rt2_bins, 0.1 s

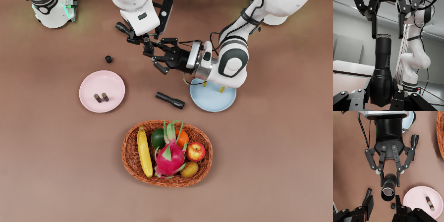R 361 -54 368, -20 4 -98, 93 -29 -20, 42. L 354 -44 274, -25 -94 24, -94 29 17, 38. Camera 856 33 1050, -33 -2 -94, 0 100 -2

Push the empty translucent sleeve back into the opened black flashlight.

0 128 128 128 128 128 128 134 128 128 128 128 128 128 255
